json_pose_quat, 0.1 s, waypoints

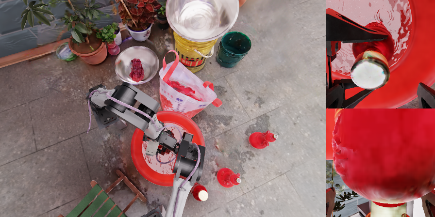R 169 69 195, -56 73 -39, -79 -61 -2, 89. L 159 71 260, -2 4 -100, -76 65 4, 77. Camera 137 -59 1167, 14 28 -95, 89 -46 0
{"right": {"position": [0.169, 0.069, 0.195], "rotation": [0.252, -0.751, 0.361, 0.493], "gripper": 0.089}, "left": {"position": [0.159, 0.071, 0.260], "rotation": [0.001, -0.415, 0.910, 0.020], "gripper": 0.077}}

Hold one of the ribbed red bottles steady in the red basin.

{"right": {"position": [0.160, 0.060, 0.163], "rotation": [0.240, -0.749, 0.371, 0.493]}, "left": {"position": [0.163, 0.062, 0.244], "rotation": [0.004, -0.423, 0.906, 0.004], "gripper": 0.078}}
